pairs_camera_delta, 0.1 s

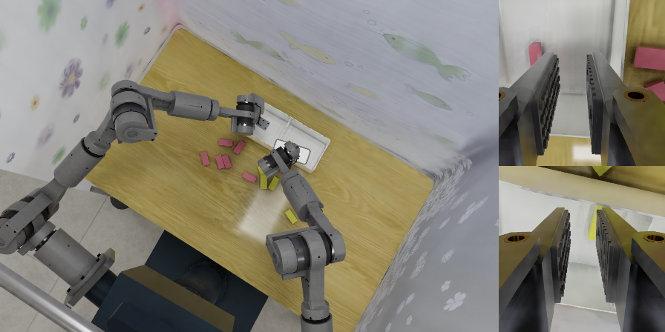R 127 -39 1361, 8 -1 100, -95 -32 8, 15. L 13 -133 1394, 7 8 99, -50 87 -4, 15. Camera 1458, 0 -15 -99

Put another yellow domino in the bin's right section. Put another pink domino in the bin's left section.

R: position x=+3 y=+57 z=-11 rotation rx=-3.8 ry=-1.8 rz=-14.9 grip=+13 | L: position x=-3 y=+45 z=-20 rotation rx=-0.9 ry=-0.4 rz=+0.0 grip=+14
